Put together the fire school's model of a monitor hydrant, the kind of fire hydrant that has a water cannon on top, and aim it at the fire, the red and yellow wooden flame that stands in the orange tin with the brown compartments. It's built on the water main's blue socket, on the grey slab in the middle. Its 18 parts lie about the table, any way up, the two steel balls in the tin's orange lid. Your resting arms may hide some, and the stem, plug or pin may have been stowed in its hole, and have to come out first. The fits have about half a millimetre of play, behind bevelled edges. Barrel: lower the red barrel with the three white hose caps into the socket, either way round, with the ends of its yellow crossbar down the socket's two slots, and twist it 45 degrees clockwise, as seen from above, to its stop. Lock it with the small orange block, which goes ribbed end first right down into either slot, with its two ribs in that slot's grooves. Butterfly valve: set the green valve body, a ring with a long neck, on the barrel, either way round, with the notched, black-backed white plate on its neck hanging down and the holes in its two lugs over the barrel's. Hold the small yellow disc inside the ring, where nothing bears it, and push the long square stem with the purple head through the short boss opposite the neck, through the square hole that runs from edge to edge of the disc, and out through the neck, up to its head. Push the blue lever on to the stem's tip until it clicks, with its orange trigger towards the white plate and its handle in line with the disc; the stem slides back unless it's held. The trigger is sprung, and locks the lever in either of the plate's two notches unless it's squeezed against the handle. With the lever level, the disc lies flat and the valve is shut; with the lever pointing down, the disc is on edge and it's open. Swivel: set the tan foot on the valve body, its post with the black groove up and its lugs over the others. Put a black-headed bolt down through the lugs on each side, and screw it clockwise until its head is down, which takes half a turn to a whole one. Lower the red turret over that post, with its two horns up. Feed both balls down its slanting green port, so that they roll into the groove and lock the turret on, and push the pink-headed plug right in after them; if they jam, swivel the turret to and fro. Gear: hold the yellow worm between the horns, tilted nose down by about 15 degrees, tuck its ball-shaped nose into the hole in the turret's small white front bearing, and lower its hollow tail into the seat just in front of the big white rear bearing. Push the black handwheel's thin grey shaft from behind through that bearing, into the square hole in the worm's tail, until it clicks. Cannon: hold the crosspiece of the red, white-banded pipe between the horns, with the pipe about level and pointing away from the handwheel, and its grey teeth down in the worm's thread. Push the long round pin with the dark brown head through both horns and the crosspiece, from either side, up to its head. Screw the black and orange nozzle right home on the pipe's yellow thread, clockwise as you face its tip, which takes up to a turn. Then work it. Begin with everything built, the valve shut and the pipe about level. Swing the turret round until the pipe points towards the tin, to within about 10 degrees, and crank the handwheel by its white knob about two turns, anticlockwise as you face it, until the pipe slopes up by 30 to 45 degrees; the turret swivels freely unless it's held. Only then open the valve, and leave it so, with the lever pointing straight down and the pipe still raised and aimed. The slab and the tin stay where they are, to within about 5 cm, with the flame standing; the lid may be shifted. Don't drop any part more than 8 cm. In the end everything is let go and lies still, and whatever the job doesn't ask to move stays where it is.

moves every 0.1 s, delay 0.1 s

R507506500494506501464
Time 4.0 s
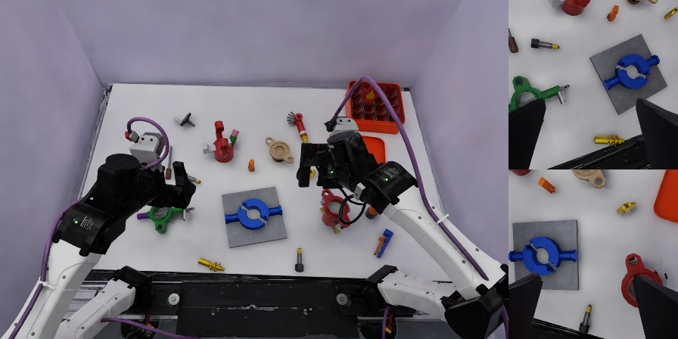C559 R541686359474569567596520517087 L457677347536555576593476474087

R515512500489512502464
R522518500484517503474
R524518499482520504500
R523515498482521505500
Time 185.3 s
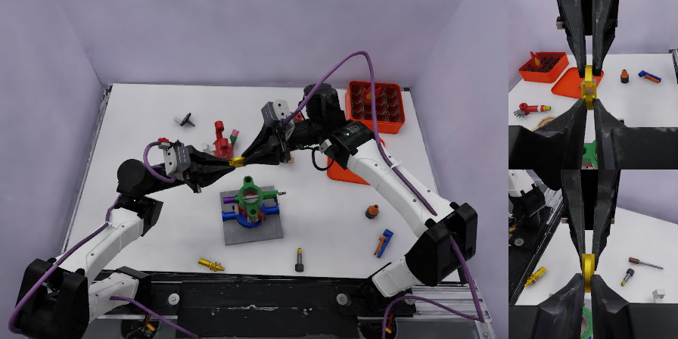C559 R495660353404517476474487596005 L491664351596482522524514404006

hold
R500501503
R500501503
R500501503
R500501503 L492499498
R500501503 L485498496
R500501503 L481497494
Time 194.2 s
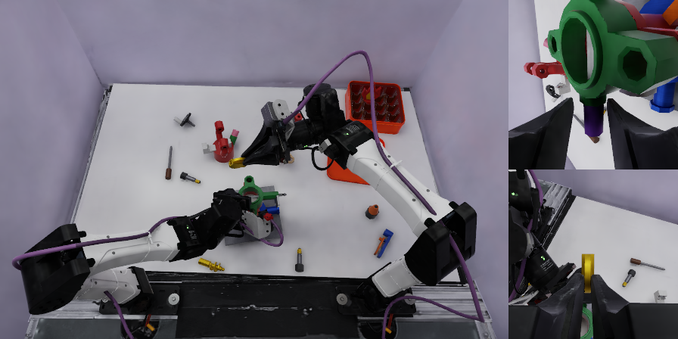C559 R495660353405517475473488595006 L489713355539553575508580440032

L498504499
L498502500
L498501500
hold
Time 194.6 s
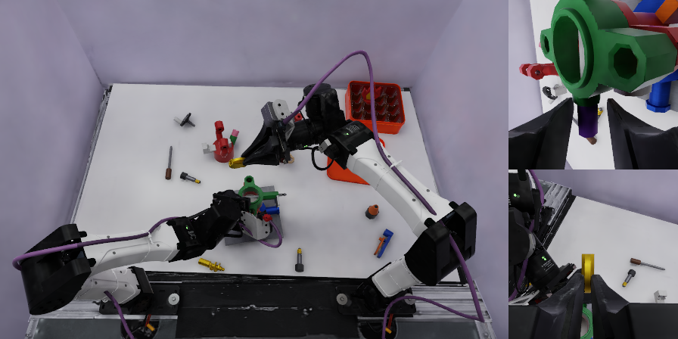C559 R495660353405517475473488595006 L488714355539554574507579439032

L499500500500500501469
L499500500500500501469
L499500500500500501480
L500501499500500501484
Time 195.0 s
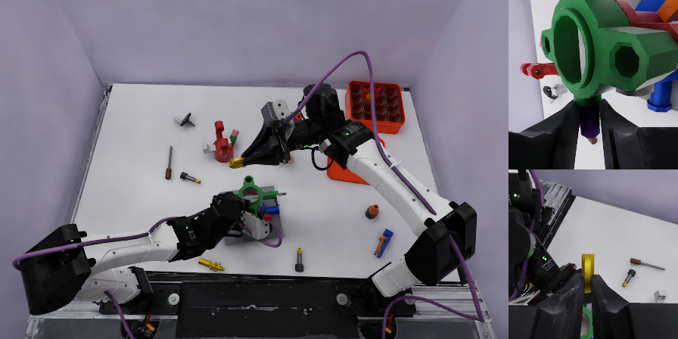C559 R495660353405517475473488595006 L488714355539554575507579439017

L499501499500500501484
L499501499500500501484
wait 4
L496503500500499502490
L493505500499499503490
L489504499499499503490
L485504498499499503490
L482505497
L480505497
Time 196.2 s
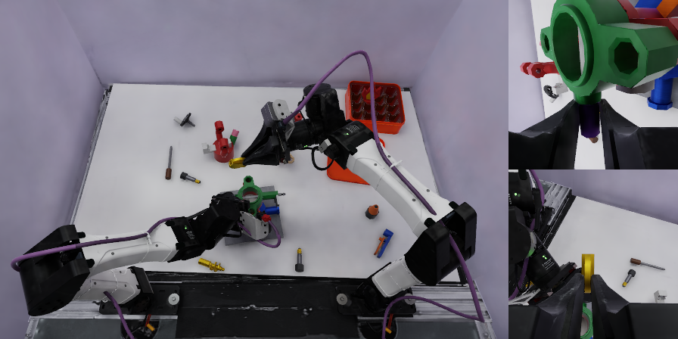C559 R495660353405517475473488595006 L487714355539554575507579439017

L480505497
L481505497
L481505497499501503490
L482504497499501503490
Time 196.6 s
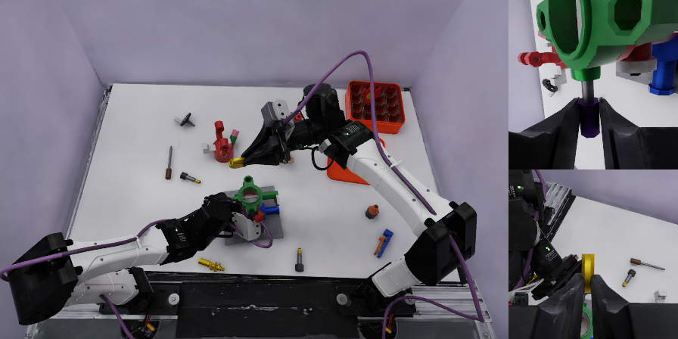C559 R495660353405517475473488595006 L482714354538554575507579439017

L482504497499501503490
L482504497
L483505497
L483505497
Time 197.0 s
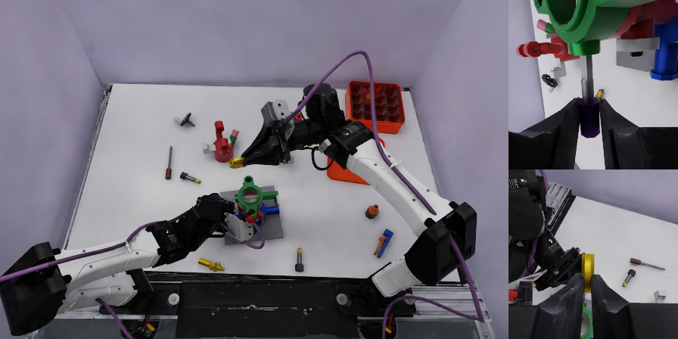C559 R495660353405517475473488595006 L478714354538554575506579439017

L483505497
L482505497498500503490
L482505496498500503490
L483505496498500503490
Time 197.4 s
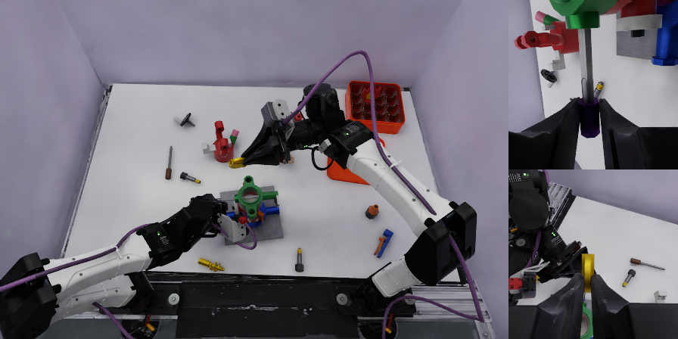C559 R495660353405517475473488595006 L474714353539554575507579439017

L483505496
L483505497
L483505497
L483505497
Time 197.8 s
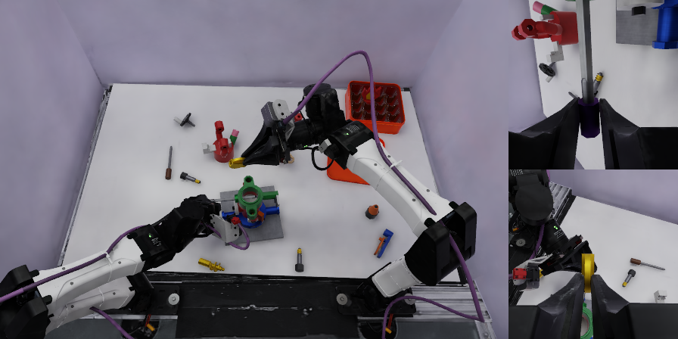C559 R495660353405517475473488595006 L469714352538555575507579439017

L483505496
L483505496499501502490
L484504496499502502490
L485504497499502502490
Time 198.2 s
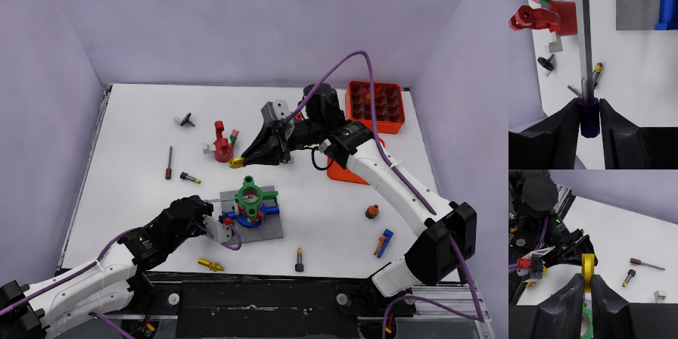C559 R495660353405517475473488595006 L465714352538555575507579439017

L486504497499502502490
L488504497499502502490
L491504497
L492502498
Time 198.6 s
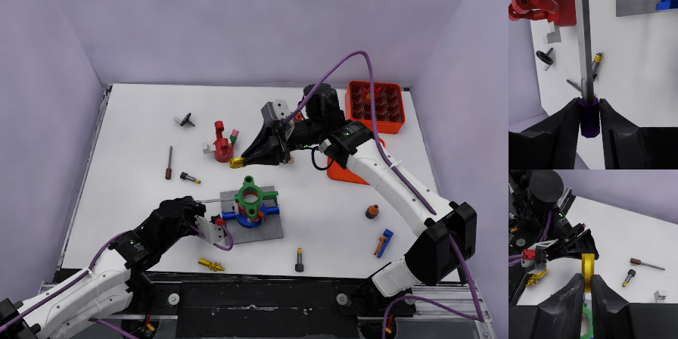C559 R495660353405517475473488595006 L461715351538555575507579439017

L492502499499500501490
L491501499
L492501499500499501490
L495501500
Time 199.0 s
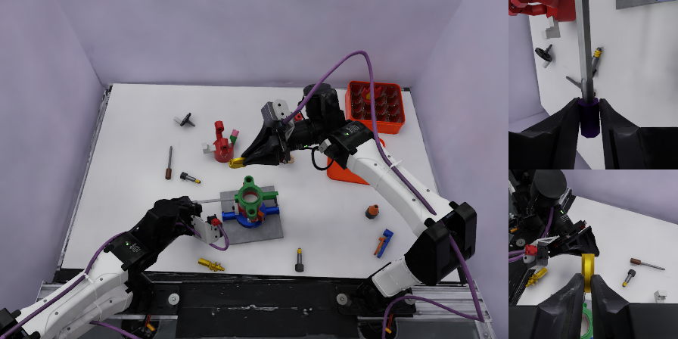C559 R495660353405517475473488595006 L458715351537555574507578438017

L497501500
L498500501
L498498501
L498499501
L498499501
hold
R508505502499503496495
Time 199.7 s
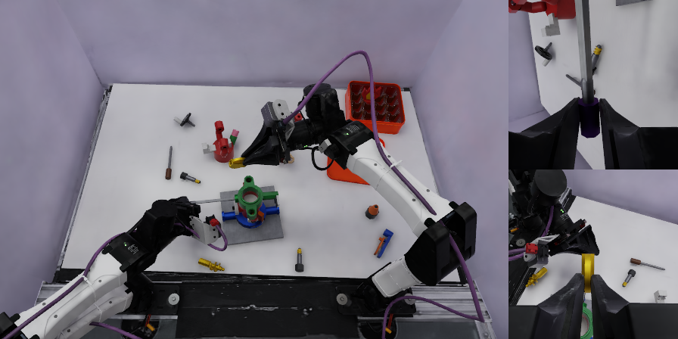C559 R495660353405517475473488595006 L457715351537555575507579439017

R517509505498505493495
R519518506497508486495
R519523507497510482495
R512525505499510478495
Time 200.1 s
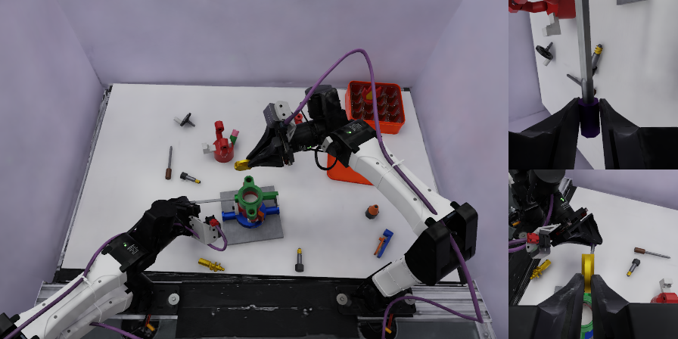C559 R499663354405523478476493597006 L457714351537555575506579439017

R508532503499510476495
R503536501499509474495
R501538499500508473495
R500536500501507472495
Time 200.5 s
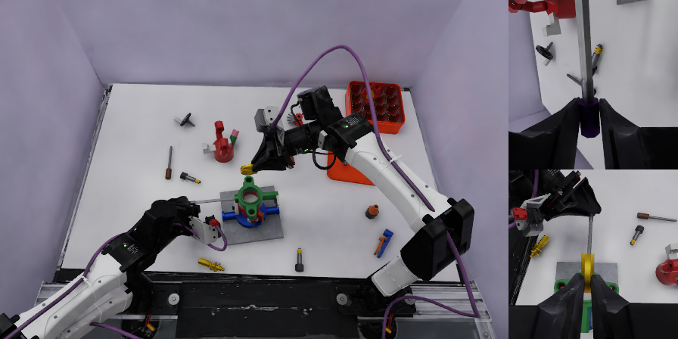C559 R500672355410542485483499599006 L457714351537555575506579439017

R500536502503506472495
R501535502503505474495
R502533502504504476495
R503527502504503480495
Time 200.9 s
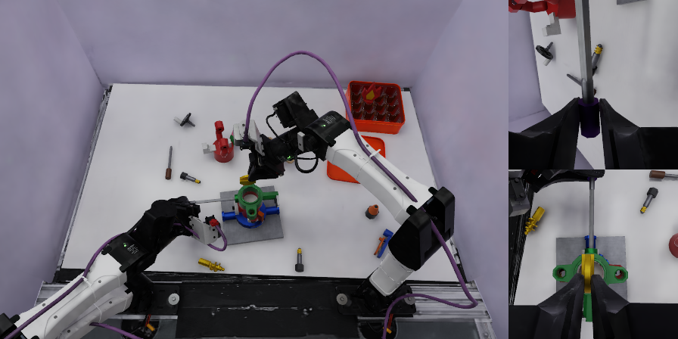C559 R498683354423563488487503599006 L457714351537555575506579439017

R503515502505502486495
R503509502505501490495
R503506502504500492495
R502506502504500493495
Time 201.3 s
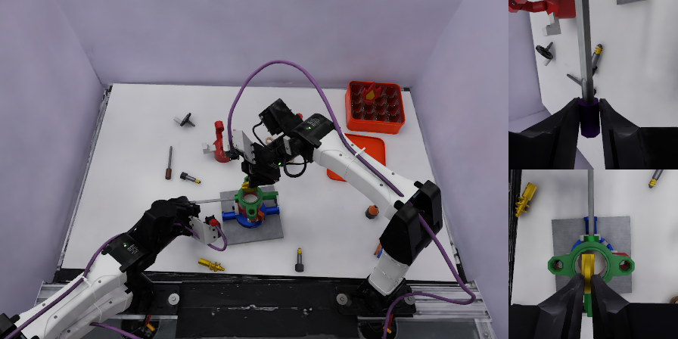C559 R498691354432573490489504599006 L457714351537555575506579439017

R500507501503499494495
R500506500503499494495
R500506500503499495495
R500506500503499494495
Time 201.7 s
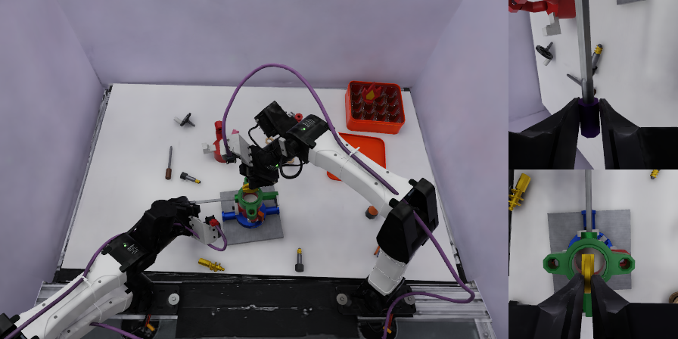C559 R498694355436576491489503599006 L457714351537555575506579439017

R500504500503499495495
R500502499503499496495
R500499499502499498495
R501497499
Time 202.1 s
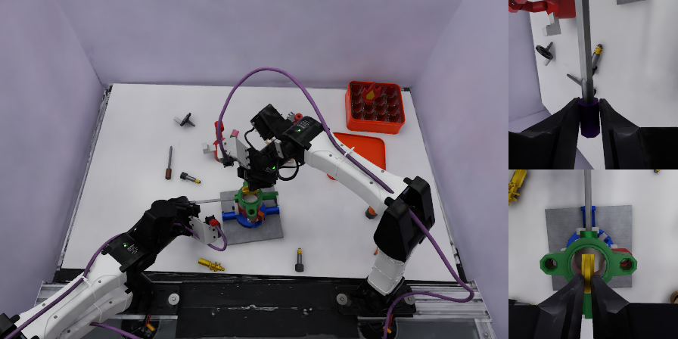C559 R498696355439579491489503599006 L457714351537555575506579439017

R501496499
R501496499
R500496499
R500496499
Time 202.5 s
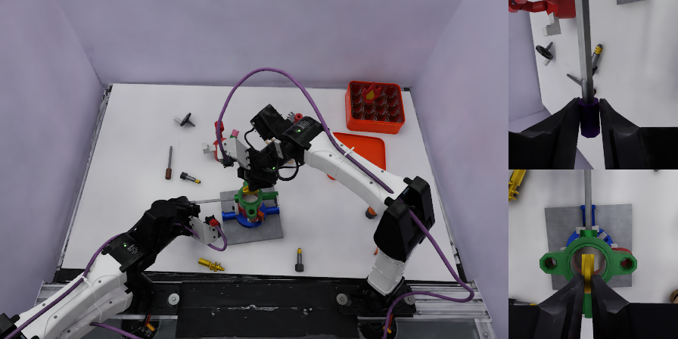C559 R498696355439579491489503599006 L457714351537555575506579439017

R499496500
R500497501
R500498501
hold
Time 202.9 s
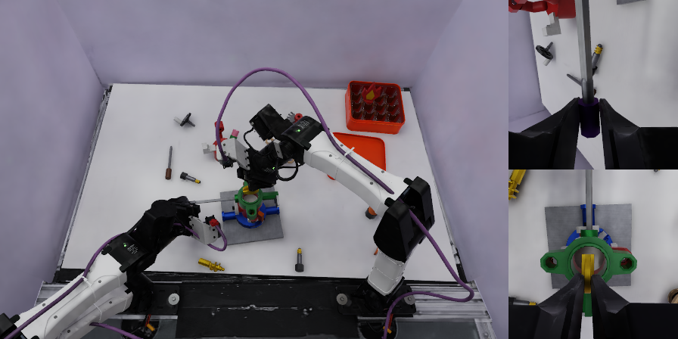C559 R498695354440580491488502599006 L457714351537555575506579439017

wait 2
R499499500 L502503497494502500490
R498498500501500501495 L503506494487503500490
R498498500 L502505494483503500490
L502504494481503500490
R498502500 L501502497483502500490
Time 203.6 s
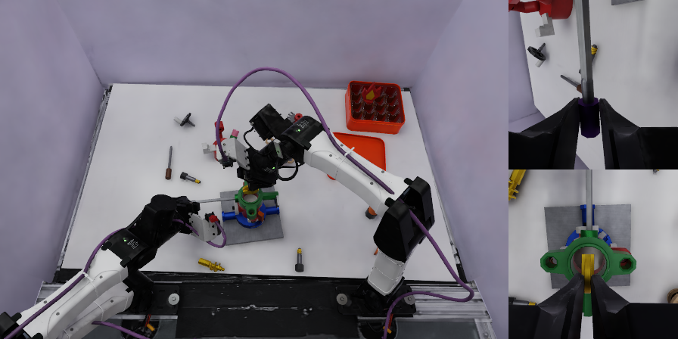C559 R498695354440580492488501599006 L457715351538560570507574433017

R497505502502500502495 L501499500485501500490
R497509502 L501499499489501500490
R497513501 L501499498493501500490
R499515500 L501500496496501500490
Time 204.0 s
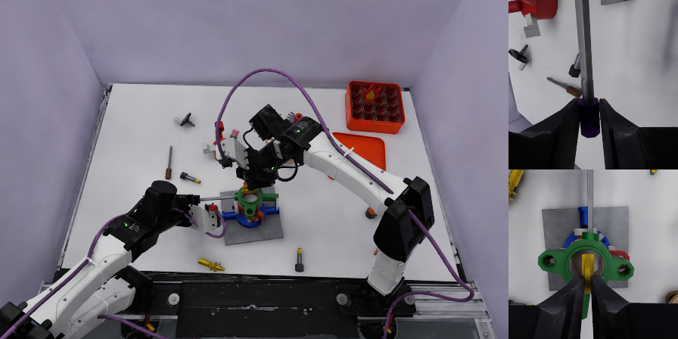C559 R498696355439579492488500599006 L457714352538568563507565425017

R499514500 L500500496497501501490
R499514500 L500500496497501501490
R500514499 L500500496497501501490
R500513499 L500500496
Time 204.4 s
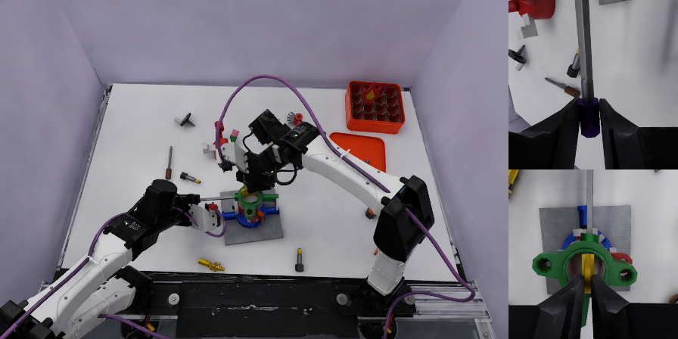C559 R498700355440579492488501599006 L457715352538569561507564423017

R500512499 L501501497
R499509500 L501501498
R500508500501500501495 L502501499
R500508499 L502501499
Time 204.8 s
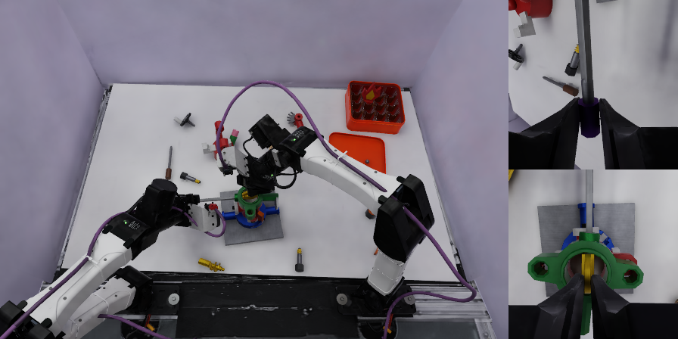C559 R498704355440580492488501599006 L457714351537570560507563422017

R501508499 L502500499
R501508499
R501505499
R501502499
